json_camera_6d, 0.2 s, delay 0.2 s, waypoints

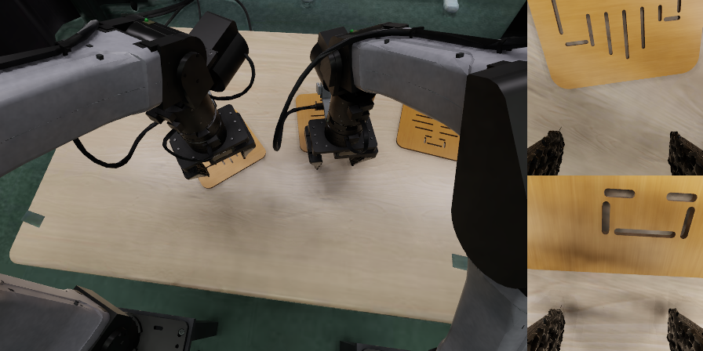R 132 -27 588, 5 47 88, 100 -9 -1, 65. L -67 -24 525, 14 36 92, 90 -44 4, 67. Camera 547, -5 -42 -91
{"right": {"position": [0.132, -0.027, 0.588], "rotation": [-0.075, -0.877, 0.474, 0.996, -0.090, -0.009], "gripper": 0.065}, "left": {"position": [-0.067, -0.024, 0.525], "rotation": [-0.422, -0.821, 0.385, 0.896, -0.442, 0.042], "gripper": 0.067}}

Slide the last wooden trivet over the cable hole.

{"right": {"position": [0.138, -0.043, 0.572], "rotation": [-0.047, -0.908, 0.417, 0.997, -0.065, -0.029], "gripper": 0.065}, "left": {"position": [-0.065, -0.011, 0.544], "rotation": [-0.505, -0.775, 0.379, 0.860, -0.489, 0.146], "gripper": 0.065}}
